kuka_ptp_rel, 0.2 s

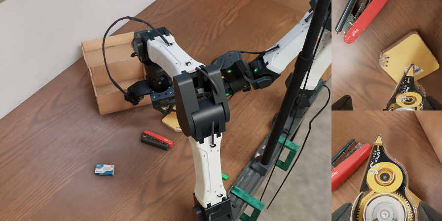R joints 41 79 20 28 -4 -2, 263 -12 95, 62 61 -50, 70 -71 0, 47. L joints -31 111 97 -78 9 -78, 299 61 137, -11 -10 -99, 76 -65 -1, 53. Camera -117 601 956, 38 -50 -78, -80 -61 0

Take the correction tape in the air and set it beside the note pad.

R: PTP_REL {A1 5.41, A2 -1.91, A3 -0.39, A4 -4.19, A5 17.89, A6 11.53}
R: GRIP(2.7)
L: PTP_REL {A1 4.02, A2 -6.04, A3 -8.77, A4 5.76, A5 -8.52, A6 7.31}
L: GRIP(52.1)
